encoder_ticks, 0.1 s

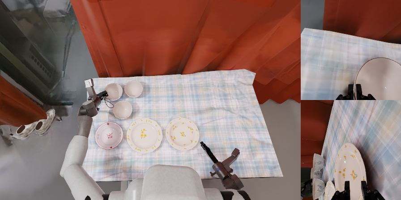R joints -58 13 24 -125 88 29 7, 282 -271 75, 86 34 -38, -27 -35 -90, 20. L joints -38 39 35 -63 -71 33 9, 664 355 65, 77 -14 -62, 6 -96 28, 5. Camera 59 51 1141, 45 -1 -90, -2 -100 0
1391,2193,2317,625,3051,2373,2122,20,1615,2488,2446,1331,1241,2425,2156,5

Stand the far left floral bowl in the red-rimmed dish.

1391,2193,2317,625,3051,2373,2122,20,1608,2506,2425,1296,1210,2468,2181,0
